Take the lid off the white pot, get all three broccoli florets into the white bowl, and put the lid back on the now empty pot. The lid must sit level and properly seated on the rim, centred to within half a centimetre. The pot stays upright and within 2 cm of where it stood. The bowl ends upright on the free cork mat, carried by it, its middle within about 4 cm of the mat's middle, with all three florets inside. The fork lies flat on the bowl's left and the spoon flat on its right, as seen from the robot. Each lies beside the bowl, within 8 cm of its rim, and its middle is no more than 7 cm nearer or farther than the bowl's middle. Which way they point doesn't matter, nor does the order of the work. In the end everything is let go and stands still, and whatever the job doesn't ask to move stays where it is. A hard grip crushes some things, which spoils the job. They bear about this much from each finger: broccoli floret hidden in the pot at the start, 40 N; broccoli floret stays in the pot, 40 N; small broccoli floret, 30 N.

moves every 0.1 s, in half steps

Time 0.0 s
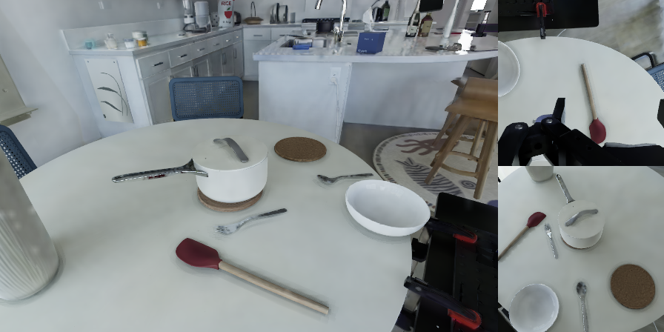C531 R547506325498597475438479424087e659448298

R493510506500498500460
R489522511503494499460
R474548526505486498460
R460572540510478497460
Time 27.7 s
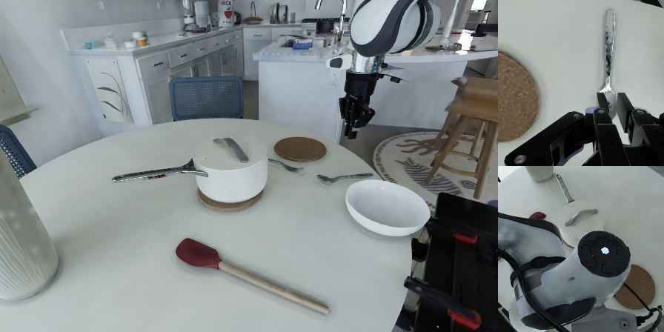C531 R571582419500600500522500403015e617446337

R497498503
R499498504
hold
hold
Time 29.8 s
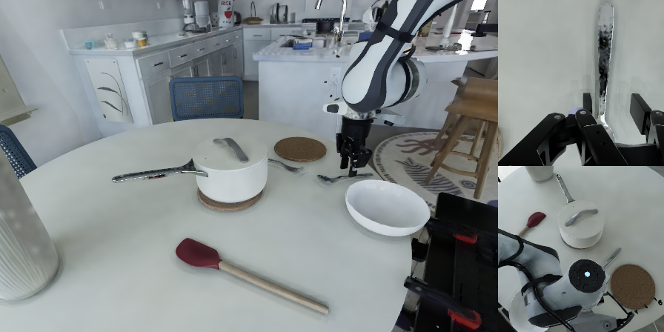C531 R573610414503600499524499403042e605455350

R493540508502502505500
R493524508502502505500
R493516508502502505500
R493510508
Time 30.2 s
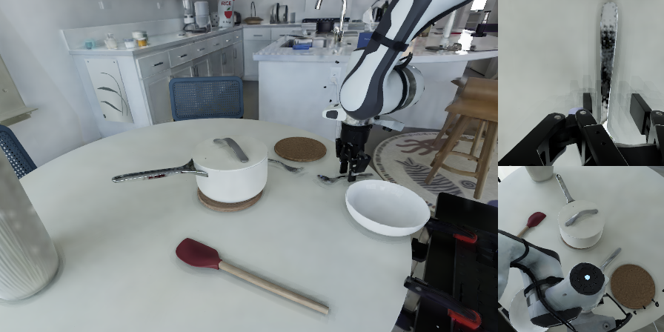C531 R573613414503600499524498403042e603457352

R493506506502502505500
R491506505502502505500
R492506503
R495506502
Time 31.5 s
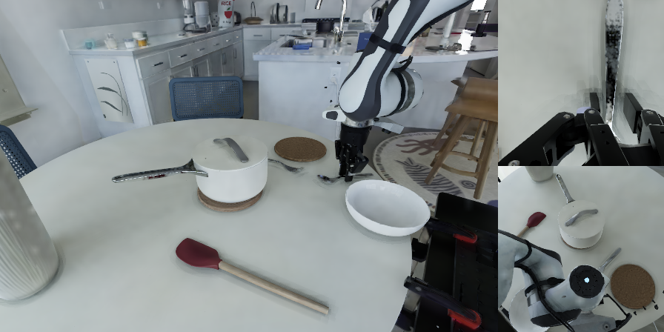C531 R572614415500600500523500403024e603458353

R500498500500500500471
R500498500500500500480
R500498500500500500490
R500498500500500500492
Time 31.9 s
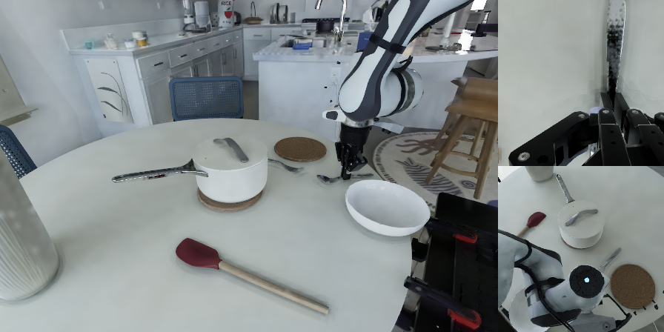C531 R572614415500600500523500403008e603458353

R500498500500500500492
R500498500500500500492
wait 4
R501482498
R501468498
R499438513500508500492
R501414524498516499492
R501414567496532499492
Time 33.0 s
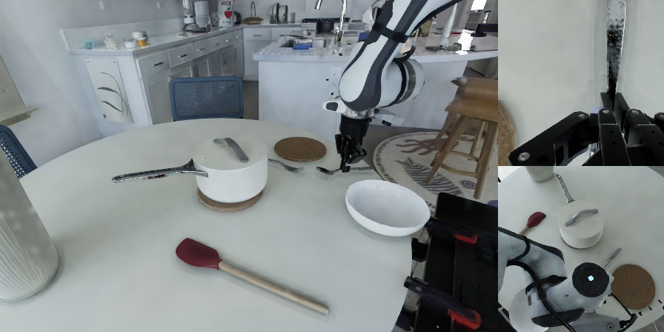C531 R571609418499600501521501402008e605456351

R497424606497548497492
R495454642497562497492
R492482660497574497492
R490508672495582496492
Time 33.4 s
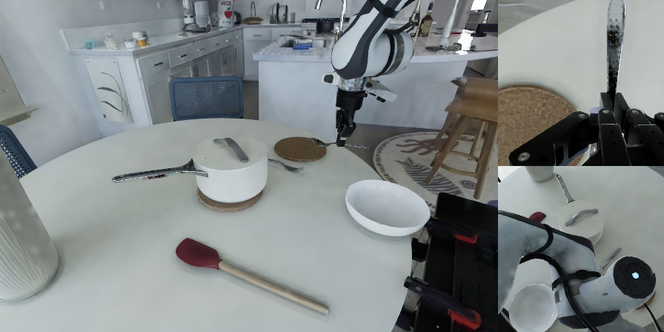C531 R571596438497600502491502400008e606457353

R488526678494586493492
R485532684494586493492
R482534686494586493492
R479538688495580496492
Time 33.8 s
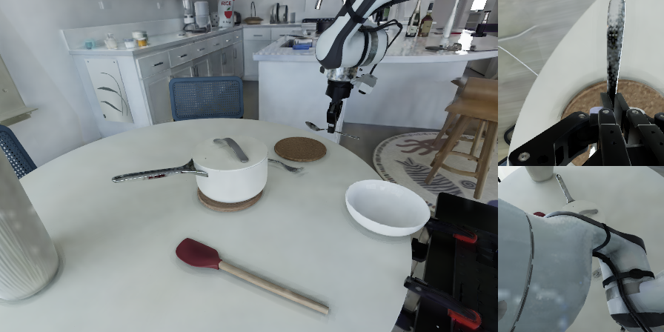C531 R569596463498600501451500413008e600468365

R480542686495574496492
R483564657496560494492
R484586627496548494492
R485596580496532494492
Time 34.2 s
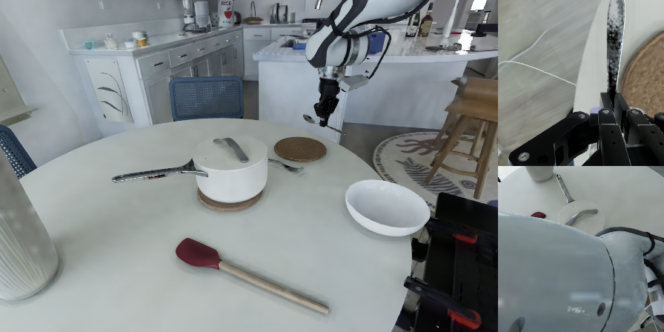C531 R568601484498600501428499430008e597485377

R488594547498518495492
R489578523498510495492
R491558512498508495492
R493536508499506497492
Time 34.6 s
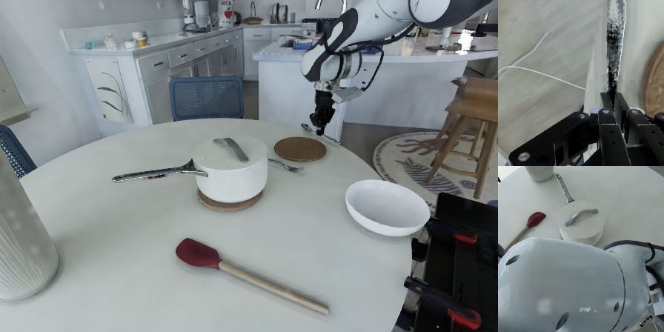C531 R568611487499600500426500433008e596496381

R493522506499506497492
R496516505
R497514503
R498514499499506497492
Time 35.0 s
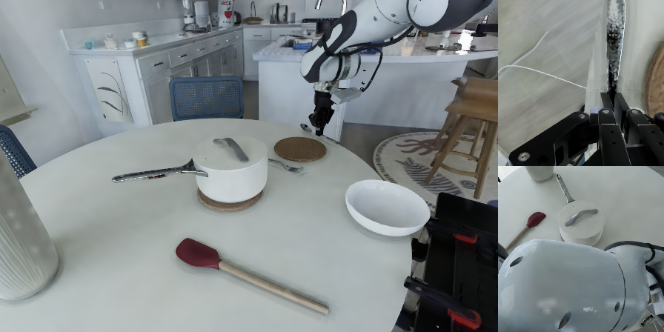C531 R567611488499600501425500434008e596497382

R498516499497506497492
R499516497
R499512497
R500506500
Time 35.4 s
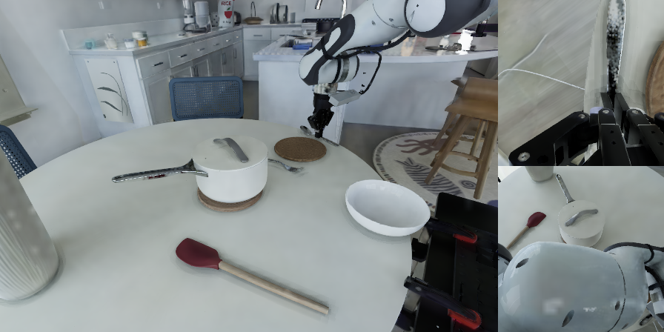C531 R567614488500600500424500436008e595499382

hold
R504496501
R504496500
R506498500
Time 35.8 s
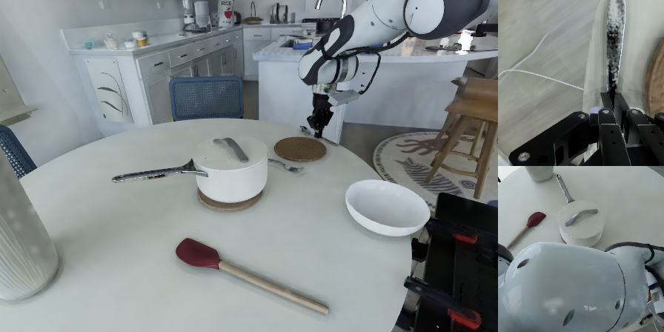C531 R566614488500600499423500436008e595500383

R505498498
R504498500
hold
hold
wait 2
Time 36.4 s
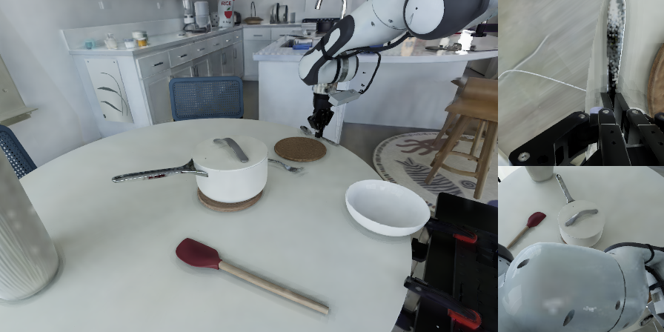C531 R567614488501600499424500435008e595500383

R501498498500500500514
R499498497500500500514
R499498497500500500513
R499498497500500500505
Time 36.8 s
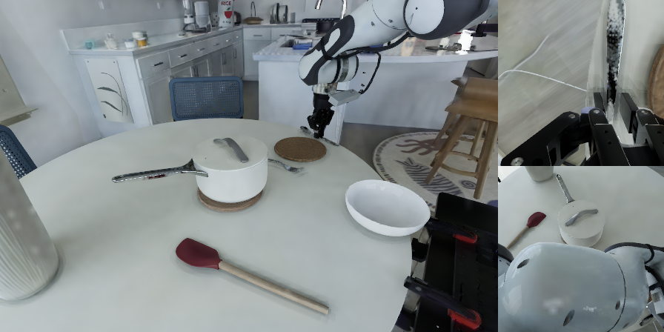C531 R567614488501600499424500435022e595499383

R499498497
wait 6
R499486497
R501472498
R506446485499500502500
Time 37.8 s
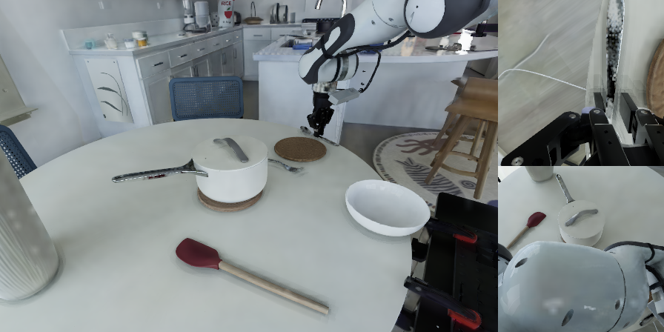C531 R567612489501600500424500435021e595498382

R511424472
R527420427493500506500
R541424385491502507500
R556438343489500511500
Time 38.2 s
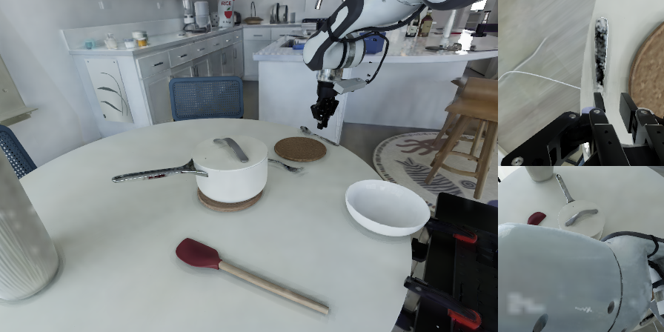C531 R568602485499600499423498437021e597489379

R563450319489500513500
R566458307489500517500
R565460302489500522500
R563460303490502524500
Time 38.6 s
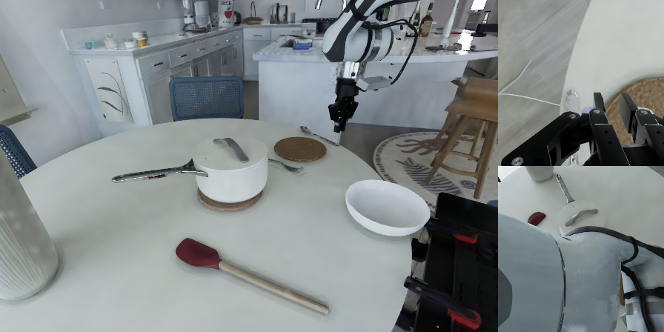C531 R578596458494599490422489439021e603468366

R561458307492502525500
R560456311492502525500
R560454315495502524500
R562452322495504524500
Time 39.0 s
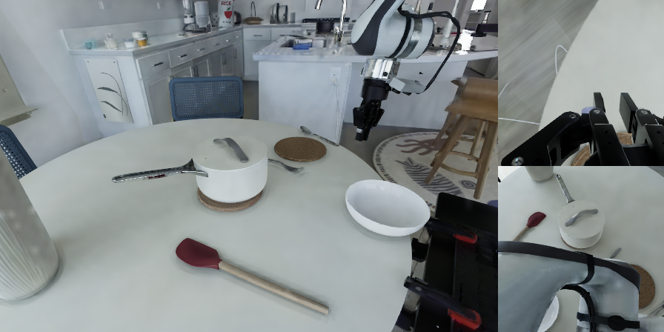C531 R587591431486597482422477441021e614453351

R562450327497504525500
R561452335499504523500
R559452340500504522500
R550456363503504519500
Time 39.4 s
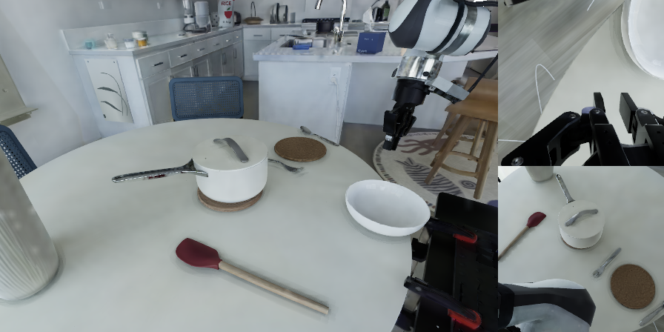C531 R596586406478594476424468444021e626445335

R545460382505504515500
R535466417506502511500
R527472444507502509500
R518478475508502507500
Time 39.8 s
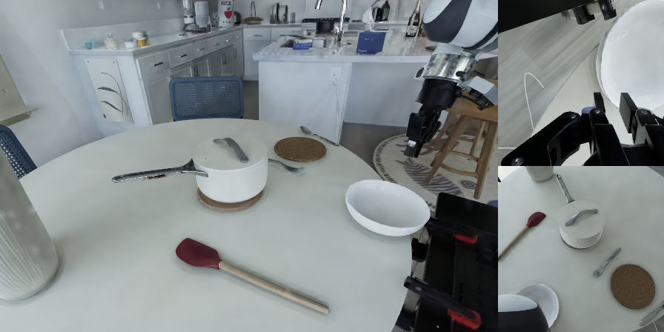C531 R600583391473593475425464445021e635442322

R513484494507502505500
R510488508507504503500
R509492514506504502500
R510494517506504502500
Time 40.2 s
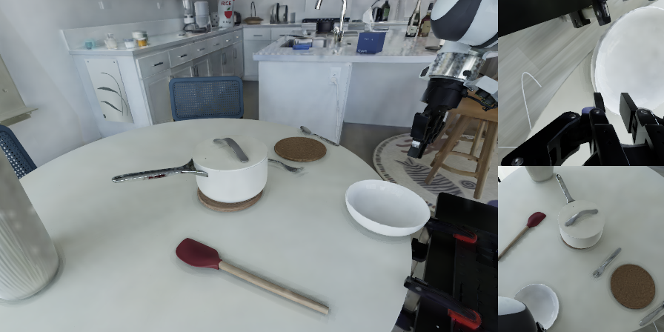C531 R600582389472593476425463445021e637442318

R510494517506504502500
R509494516506502502500
R506494513
R503496510
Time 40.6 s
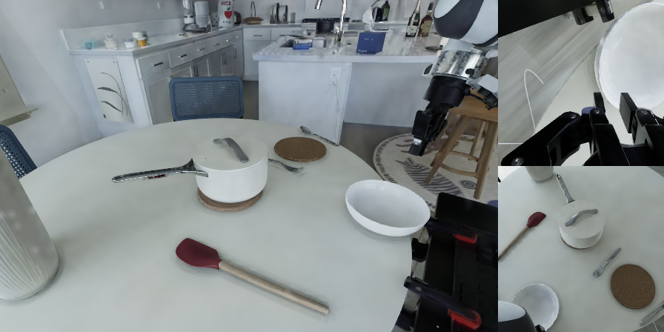C531 R601581391471593478425464445021e638442318

R500500504
hold
hold
hold
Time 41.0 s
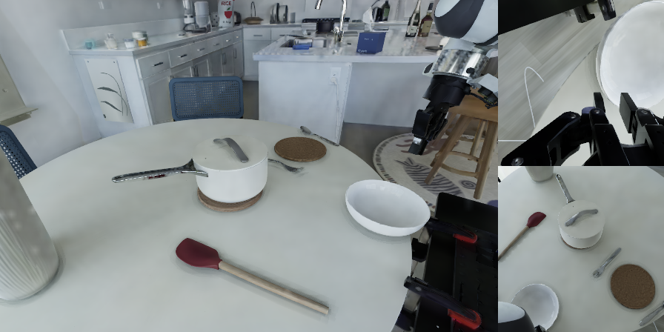C531 R601581391471593478425464444021e638442317

hold
R498514495500500500514
R498524488500500500514
R494550478500502500512
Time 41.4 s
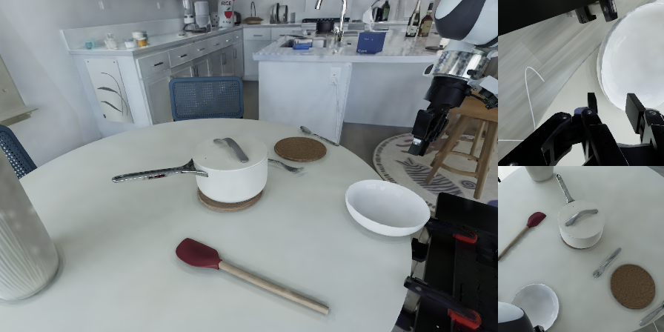C531 R602582391471593479425464444034e638442318

R489572468
R480596464
R474612462
R475608471
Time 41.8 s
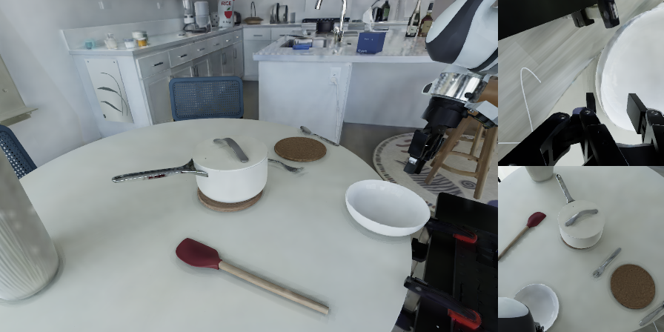C531 R599591386469593480425463445036e635442323

R478600479496498494500
R483580489496498494500
R484560498
R486538507
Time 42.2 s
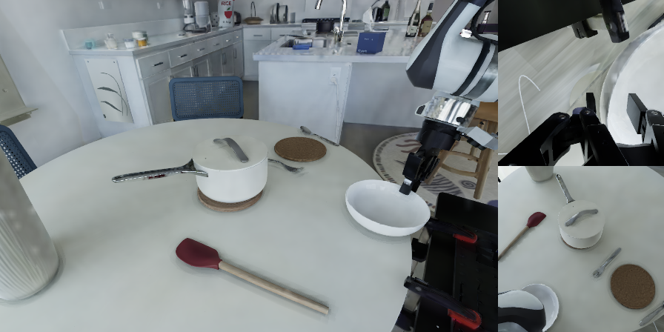C531 R598604381471593479425464445036e625444334

R487522512
R488514515
R487508512
R487508512
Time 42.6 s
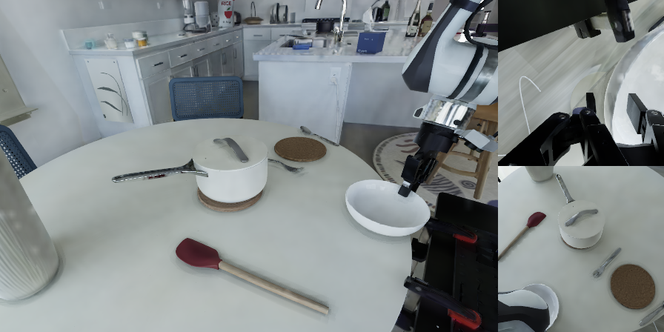C531 R597605382471593478425464445036e623445336

R487508510
R488508508
R492508503
R497504503
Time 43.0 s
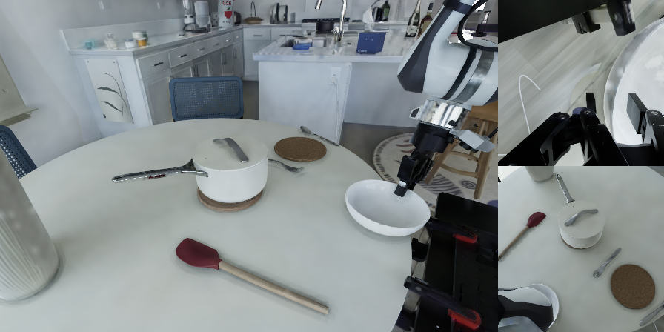C531 R596606383471593478425464445036e621446337

R500502500
hold
hold
hold
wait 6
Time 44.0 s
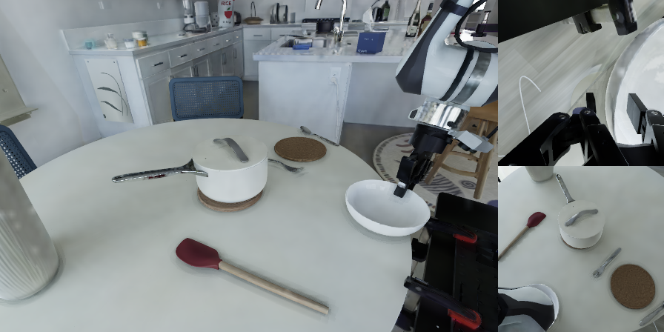C531 R596606383472593478425464445036e621446338

R501496498502500501464
R501496498502500501464
R501496498502500501467
R501496498502500501476
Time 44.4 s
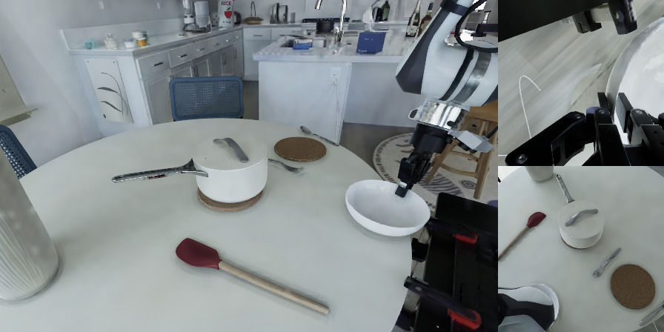C531 R596606383472593478425464444011e621446338

R501498498500500500486
R501498496500500500492
R501498498500500500492
R501498498500500500492
hold
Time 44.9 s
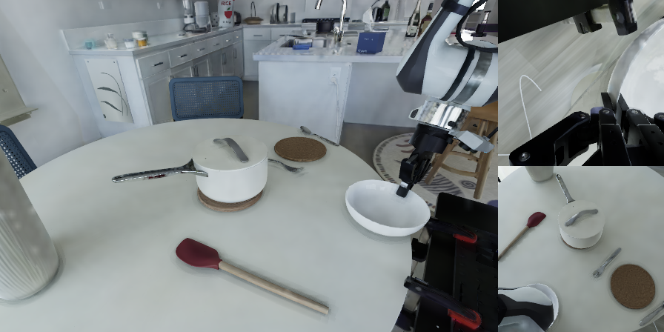C531 R596606383472593479425464444008e621446338

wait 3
R497486501
R497476501
R495450507
R494428510
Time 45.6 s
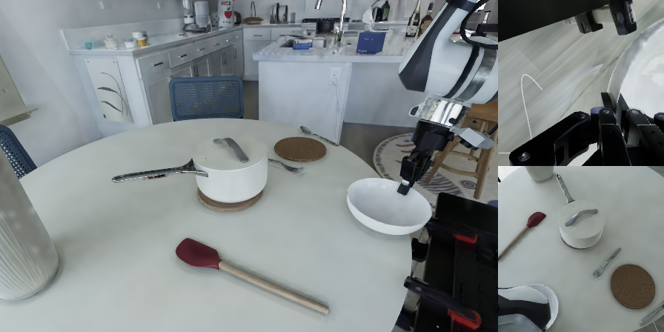C531 R596604384473594479425466443008e623445335

R479418543
R465416572496506505492
R451434607496506505492
R444456635495504502492
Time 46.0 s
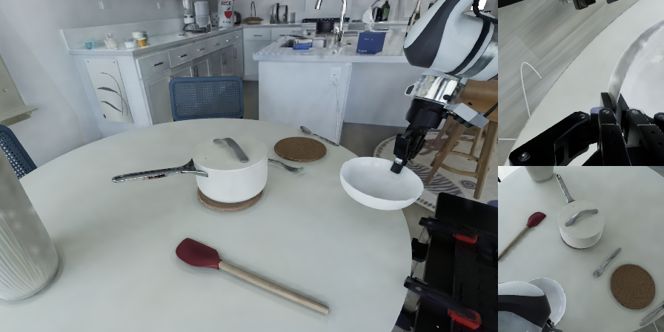C531 R592592393470594481426465443008e628443330

R442482651494502498492
R443504660491502494492
R444520663490500494492
R441528666488500493492
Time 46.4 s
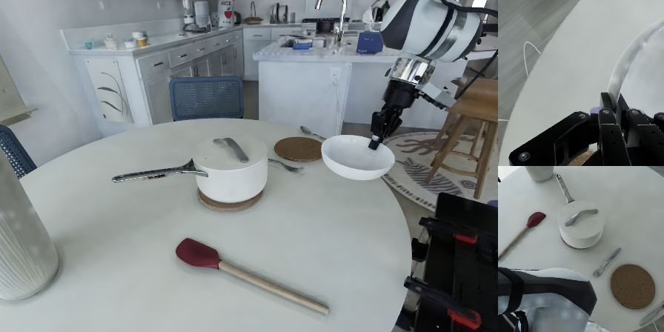C531 R585588414470594483426466442008e621446339

R436530666489502496492
R431530668489502496492
R426530666488502497492
R424530666490502498492
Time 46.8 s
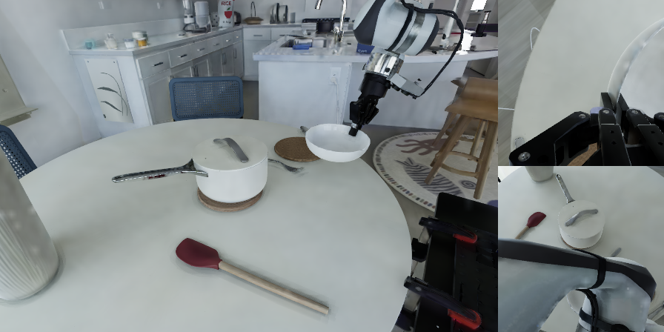C531 R578588437471594483425467442008e612455353

R422532665490502498492
R420532664489502500492
R420538660489502500492
R420542658489500500492
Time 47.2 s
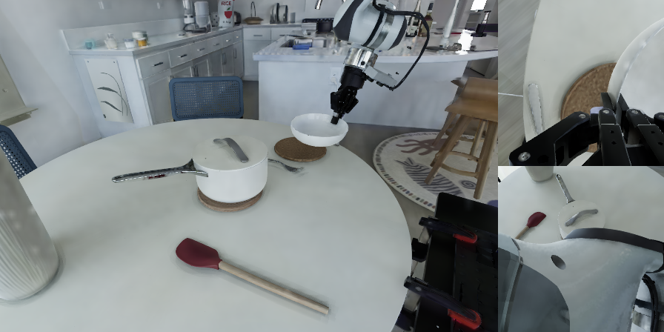C531 R570587459471594483425467443008e606467366

R430562634489500500492
R438582607489500500492
R453592565489500500492
R463594535489500500492
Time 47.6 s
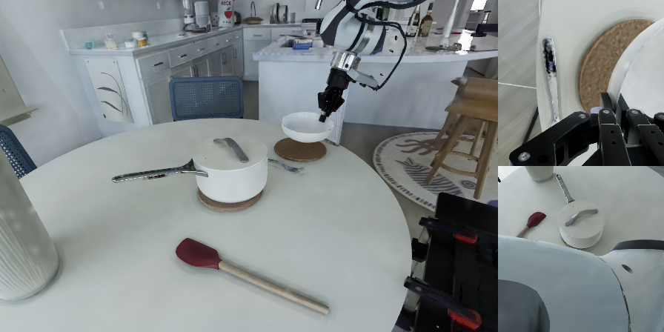C531 R565593474472594483425467443008e603481377

R469582513489500500492
R469566503488502502492
R470548499490502503492
R472534495490502503492
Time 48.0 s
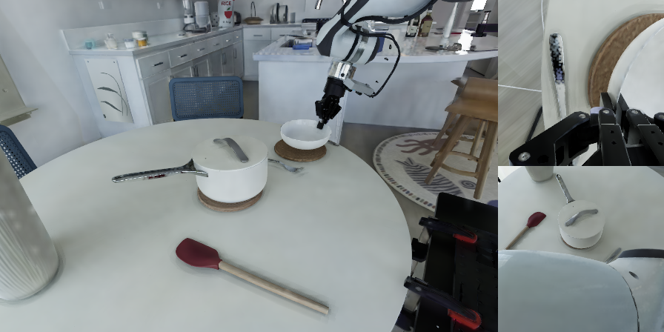C531 R564600476473595482425467443008e602487380

R472528493490502503492
R473526492490502503492
R474526490490502503492
R475528488490502503492
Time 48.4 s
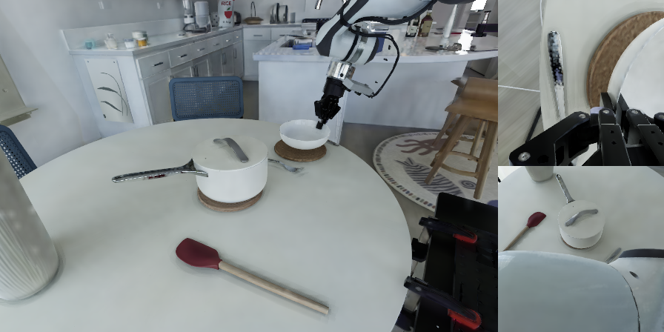C531 R563600476472594481425467443008e602488381

R478526491492502503492
R486520499
R493510502
hold
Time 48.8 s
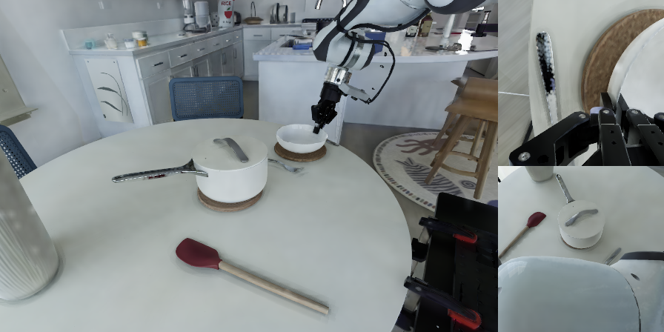C531 R561604475471593478425464445008e602491382

R499494502
R500494500
R499496497
R500498496
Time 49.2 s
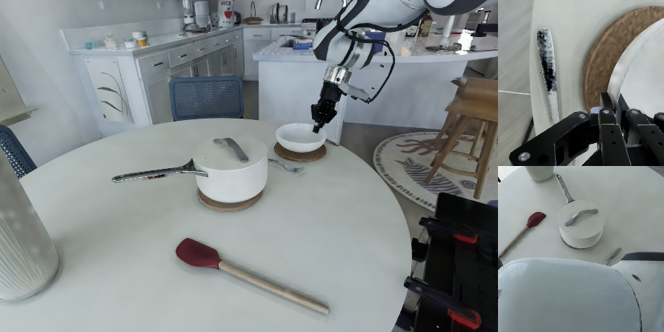C531 R561603476471593479425464445008e602492383

R501498496
R501498496
R501498496
R501498496
R501498496
R501498496500500500528
R501498496500500500528
R501498496501498498528
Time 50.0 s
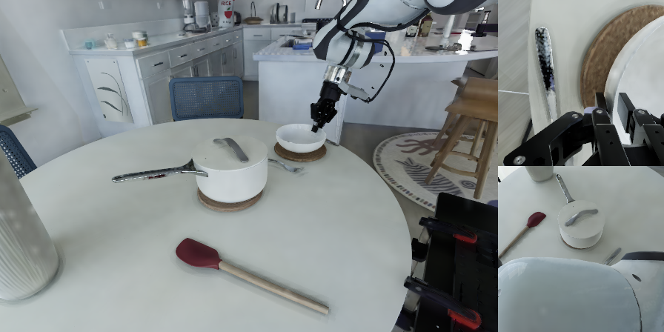C531 R560603476470593479425464445022e602491382

R504502495501498498518
R506508496499498497509
R507510494
R506510496
